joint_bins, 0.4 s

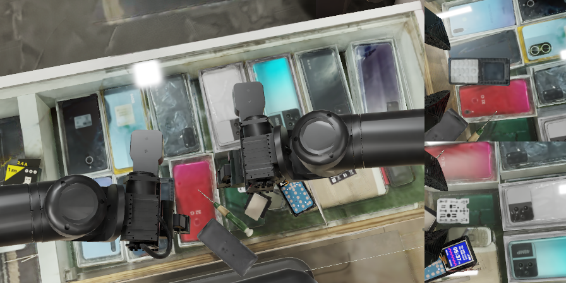R joints -70 -44 100 -117 -149 5 -73, 306 -95 21, 0 1 -100, -11 -99 -1, 57. L joints -86 41 -116 -127 151 10 70, 254 84 49, 0 1 -100, -21 -98 -1, 60. Camera 156 3 1054, 22 -5 -97, -20 -98 0

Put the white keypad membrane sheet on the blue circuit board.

128 131 131 135 130 129 133 151 128 128 128 128 128 128 128 163
